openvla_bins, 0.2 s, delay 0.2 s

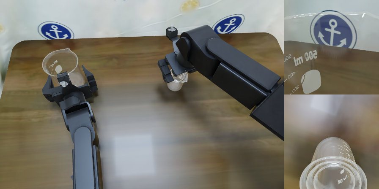R 113 -66 622, -8 35 93, 91 -36 22, 91. L -233 -65 624, -39 -80 46, 92 -33 21, 99. Camera 610, 4 -42 -91

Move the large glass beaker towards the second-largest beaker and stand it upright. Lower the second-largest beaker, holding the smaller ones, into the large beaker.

128 128 128 128 129 127 125 128 128 128 128 128 128 192
